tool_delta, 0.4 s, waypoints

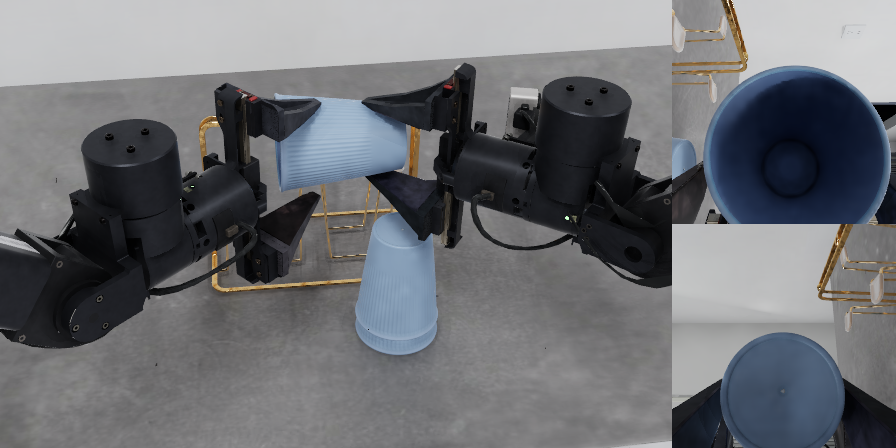R 33 368 603, -86 2 51, 1 100 -1, 65. L -22 372 584, 66 2 75, 2 -100 1, 88. Camera 598, 0 61 80, 100 0 0

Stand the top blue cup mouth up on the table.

R499499500499500500460 L502504514498501500500
